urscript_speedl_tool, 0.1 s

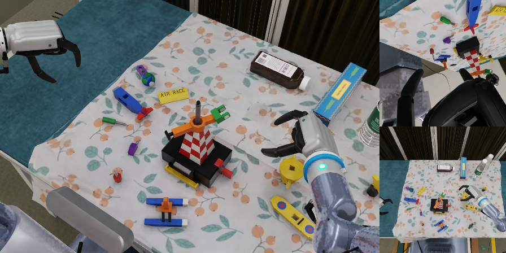R 167 654 432, -81 40 42, 46 0 89, 66, tips -36 52 130, -37 135 138, -33 84 80, -50 84 71, -68 90 65. L -282 657 611, 54 67 -51, 81 -25 53, 55, tips 47 53 130, 50 128 138, 39 83 80, 54 84 68, 70 91 59. Camera 822, 0 82 57, 100 0 0

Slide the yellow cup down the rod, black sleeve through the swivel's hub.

speedl(in_tool([-0.121, 0.012, -0.114, -0.94, 0.62, 0.25]), a=5) # right
rq_move(65) # right
set_thumb([0.000, 0.000, 0.000]) # right
set_index([0.000, 0.000, 0.000]) # right
set_middle([0.000, 0.000, 0.000]) # right
set_ring([0.000, 0.000, 0.000]) # right
set_little([0.000, 0.000, 0.000]) # right
speedl(in_tool([0.000, 0.000, 0.000, 0.00, 0.00, 0.00]), a=5) # left
rq_move(100) # left
set_thumb([0.000, 0.000, 0.000]) # left
set_index([0.000, 0.000, 0.000]) # left
set_middle([0.000, 0.000, 0.000]) # left
set_ring([0.000, 0.000, 0.000]) # left
set_little([0.000, 0.000, 0.000]) # left
